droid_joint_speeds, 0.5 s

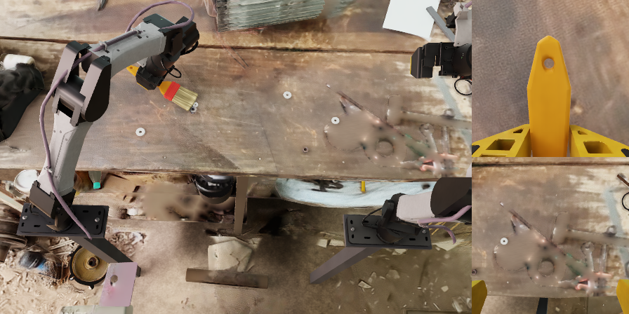R joints -12 76 98 -83 -6 -12, 275 -440 312, 48 1 -88, 3 -100 0, 94. L joints -33 133 108 -71 -28 -101, 402 233 45, 19 45 -87, 92 -39 0, 24. Camera -253 -15 1011, 40 0 -92, 3 -100 2

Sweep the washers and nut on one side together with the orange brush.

[0.00, 0.00, 0.00, 0.00, 0.00, 0.00, 0.00, -0.28, 0.21, 0.34, -0.26, 0.03, -0.27, 1.00]
